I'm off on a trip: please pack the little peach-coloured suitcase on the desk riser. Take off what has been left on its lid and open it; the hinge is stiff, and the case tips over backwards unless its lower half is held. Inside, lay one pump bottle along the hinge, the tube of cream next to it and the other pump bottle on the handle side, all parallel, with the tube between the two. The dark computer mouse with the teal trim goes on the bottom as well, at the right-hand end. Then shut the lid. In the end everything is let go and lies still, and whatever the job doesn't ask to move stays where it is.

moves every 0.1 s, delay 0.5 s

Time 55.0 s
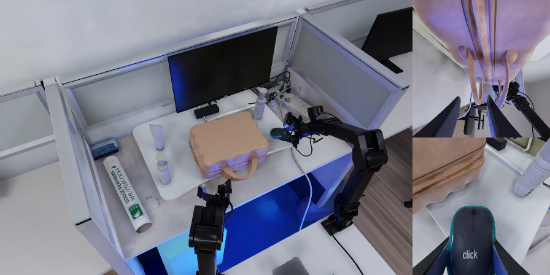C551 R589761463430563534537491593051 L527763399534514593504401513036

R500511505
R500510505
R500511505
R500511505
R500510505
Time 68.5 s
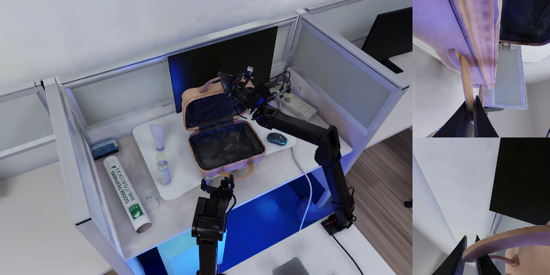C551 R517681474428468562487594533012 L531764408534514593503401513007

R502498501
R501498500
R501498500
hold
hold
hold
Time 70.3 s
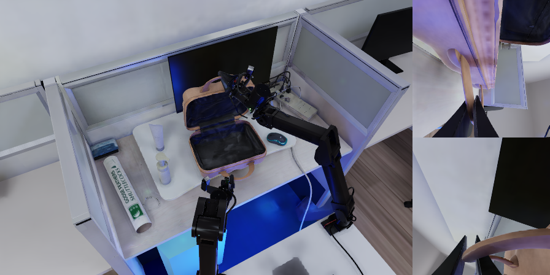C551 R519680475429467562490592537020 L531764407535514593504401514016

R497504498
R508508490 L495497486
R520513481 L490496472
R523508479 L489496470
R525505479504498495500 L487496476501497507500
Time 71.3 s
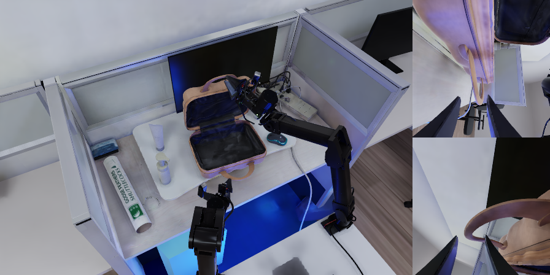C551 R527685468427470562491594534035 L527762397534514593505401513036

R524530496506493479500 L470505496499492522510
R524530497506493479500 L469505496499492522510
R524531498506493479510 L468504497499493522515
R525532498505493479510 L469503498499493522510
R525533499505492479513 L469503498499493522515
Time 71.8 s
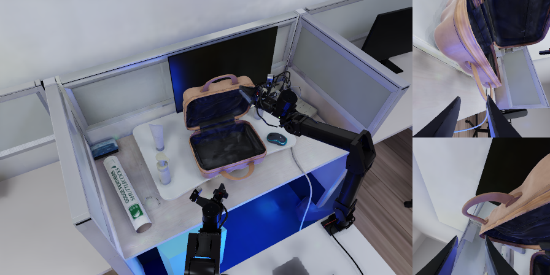C551 R540692463415489552514590542035 L516760392518520596535407513036

R525534500505492479508 L468502498500493522511
R525533500506492479512 L468501498500493522516
R526530500506492480508 L469500499501493522511
R526529500506492480512 L469499500501493522515
R526531500506492480508 L468499500501493522510
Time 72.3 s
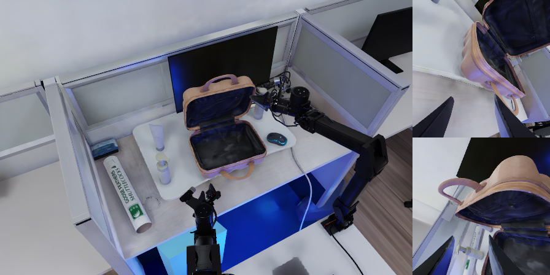C551 R552703462410513542536578551048 L501760391500523597562423518058

R526533500506492480512 L468497500501493522510
R526535501505492479508 L469497500501493522505
R526534501505492479512 L470496502501493522500
R526533501505492479508 L470495503502493522500
R526534502505492479508 L471494505502493522500
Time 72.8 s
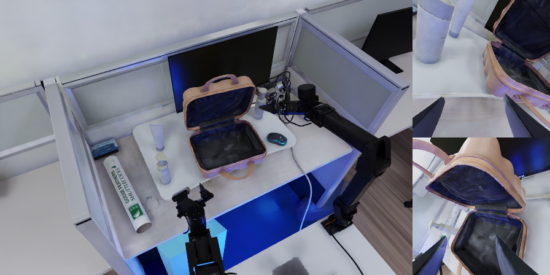C551 R564715462414538535552560562066 L487761391483519597581447525083

R527535502505492479505 L472494507502493522500
R527535502504492480500 L475494512502493522500
R526534502504493480500 L478494516502493522500
R524534503504493480500 L487495510502495514500
R523534503505493479500 L494496503502497507500
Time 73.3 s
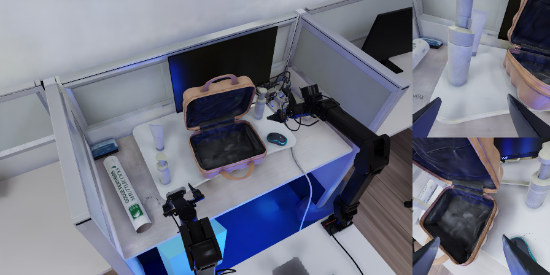C551 R576730462428563529559534573084 L472761392467510594591479535087

R515524502502495486500 L498498499
R512523502502495488500
R510524502502495488500
R510526502502495487500
R506518501500497492500
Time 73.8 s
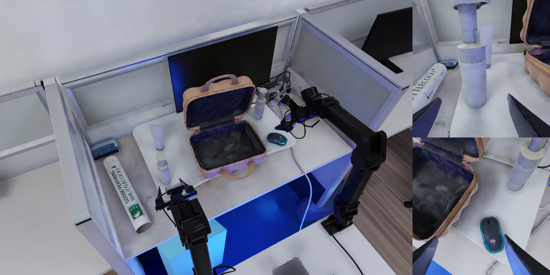C551 R585742463445579529559511580086 L466759397460500591591498540087

R503515502500498494500
R502515502501498494500
R501516501501497494500
R501514501500498494500
R501513502500498495500
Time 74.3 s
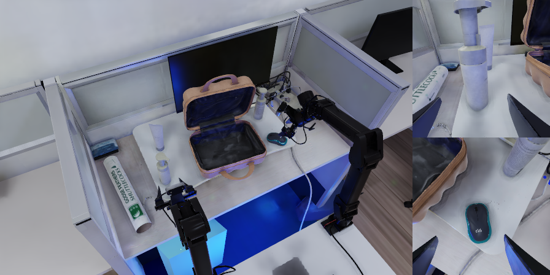C551 R589751464458586529554498584086 L465759397459499591591499541087

R502513502500498495500
R502513502500498495500
R501513500500499496500
R501510500
R501506500
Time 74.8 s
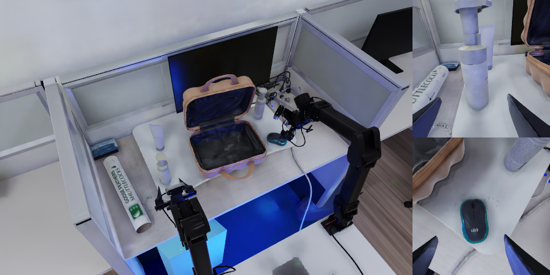C551 R590755464464589529551492586086 L465759397459499591591499541087

R500504500
R500505500
R500505500
R500505500
R501504499
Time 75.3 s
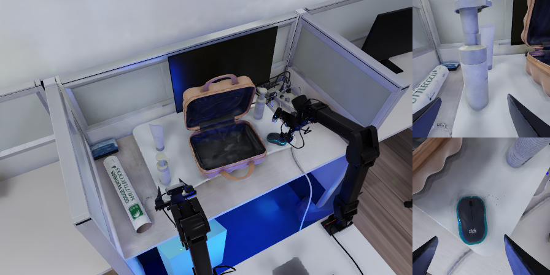C551 R590758465467590530550489586086 L465759397459499591591499541087

R500502499
hold
hold
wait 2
L493499514
L486498527
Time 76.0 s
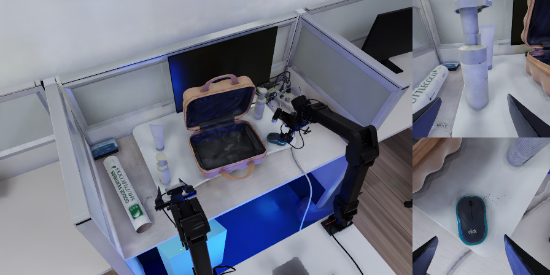C551 R590759465468590530550489586086 L465759397459499591591499541087

L487500525
L490503523
L491503525
L494502518
L497503511
L498502509
L499501507499501499489
L500501504499501499489
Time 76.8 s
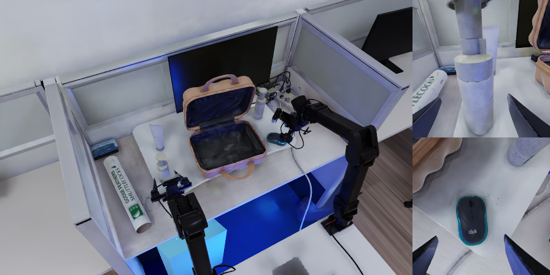C551 R590759465468590530549489586086 L459758408458497591591499542087

L500500502499501500477
L500499502500501500483
L501499502500501500460
L501499503500501500460
L500499502500501500460
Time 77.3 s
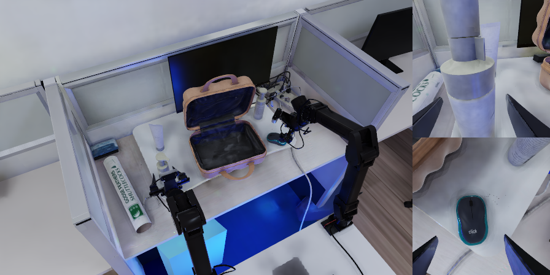C551 R590759465468590529549489586086 L458759412458499591591499542074

L500499501500500500460
L500496501500500500460
L500492501500500500460
L500480500
L501468500
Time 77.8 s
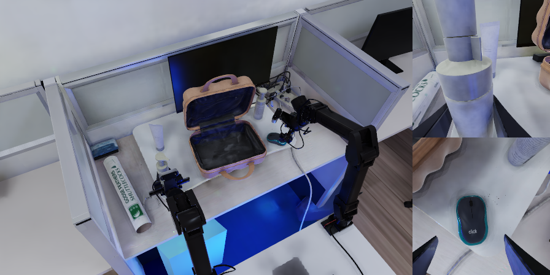C551 R590759465468590529549489586086 L458759412459499591591499541048

L500471501503500501490
L500483502503500501490
L500493501
L500491501503500501490
L500489501504500502490
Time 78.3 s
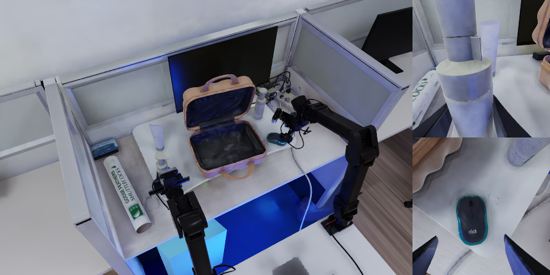C551 R590759465468590529549489586086 L458754412459502591591499541048

L500489501504500502490
L500491500503500501490
L500495500
L500498500
hold
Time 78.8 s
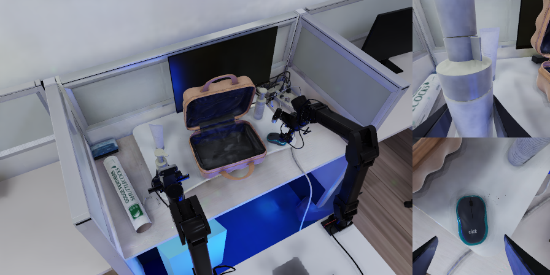C551 R590759465468590529549489586086 L458753412459503591591499541048

hold
R497515502500495500500 L507492506495503505490
R493529504500491499500 L514485512490506510490
R494524503500492500500 L512489510491505508490
R494519503501496501500 L515497511488506509490
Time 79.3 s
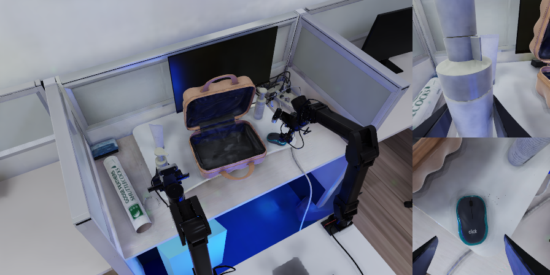C551 R590759465468590529549489586086 L458751412459500591591499541048

R494518505 L519499514485506511490
R495518504 L526493518484508513490
R496512502 L527493518484508514490
R497505502500499501491 L526498518483507514490
R498504501500499501491 L526499518483507514490
R499502500500500501483 L527499518483507514490
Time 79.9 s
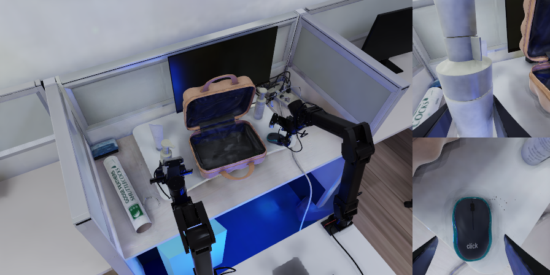C551 R588770466467590527543489590086 L464744418467507594593516532048

R499501500500500501487 L527498518483508515490
R499501500500500501460 L528500518483508515490
R499501500500500501460 L528504518482507514490
R499501499500500501460 L528507517482507514490
R499501499500500501460 L527506517482507514490
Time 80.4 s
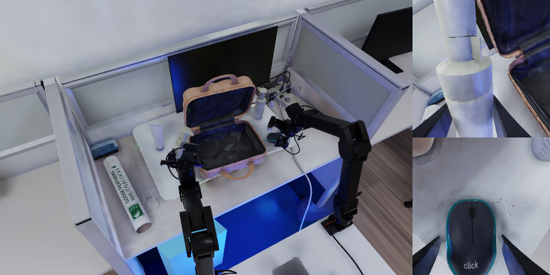C551 R587773467466590527542489590072 L478740427476521595590541514048

R500497499500500500460 L527508517482508515490
R500493499499500500460 L527509516482508515490
R500481498 L527514515483508515490
R500470500 L526518515483508515490
R500476500 L524524515482508515490
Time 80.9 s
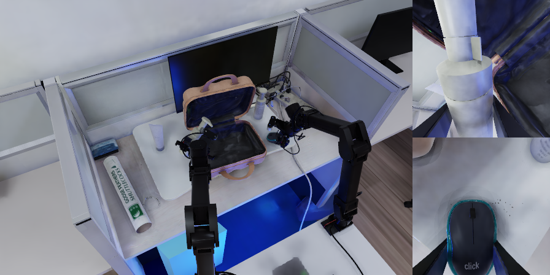C551 R587773467466590527542489590051 L492737437481537591579560492048

R500487500 L522527514482508514490
R500496499 L517532511483508514490
R500496500 L513536509483508515490
R500496501 L505539508483508515490
R500495501 L501540507483509515490
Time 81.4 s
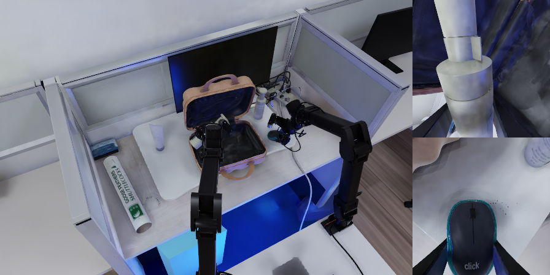C551 R587767467466590526542490590051 L506741447483553583562571467048

R499496501 L497527502488506510490
R499496501 L493523501490505509490
R500498501 L490520503491505509490
L490522504490505509490
L492520499490503508490
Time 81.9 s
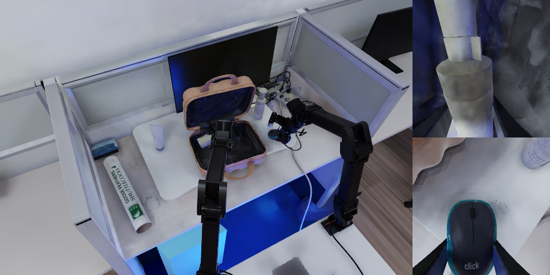C551 R587767466466591525542490590051 L512756454482567572541572443048

L494515500494502505490
L494511501496501503490
L494510503497500502490
L495509502
L497509501
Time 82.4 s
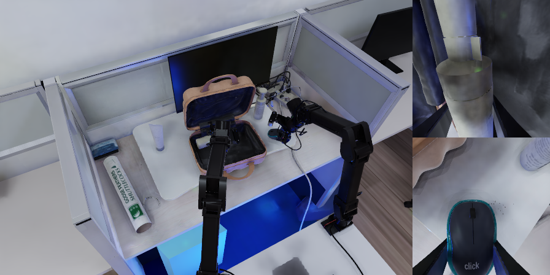C551 R587766467466590526542490590051 L510765456480573565528568432048

L497510501
L496510501
L496509499
L497506498498500500514
L498504497498500500510
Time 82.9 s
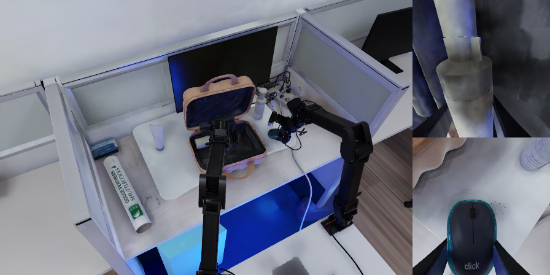C551 R587766467466590526542490590051 L509768459479573565526568432048

L499504497498500500508
L498505495497500501500
L498505495497500501500
L498505495497500501500
L498505495497500501500
